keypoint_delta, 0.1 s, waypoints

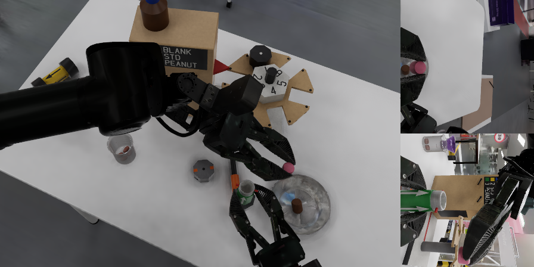R 86 724 225, -42 1 91, 91 -1 42, 32. L 159 645 243, 80 52 -30, -35 -1 -94, 21. Camera 826, 0 90 44, 100 0 0

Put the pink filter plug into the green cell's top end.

R498500500512500505490500495 L463506498496498496492498472
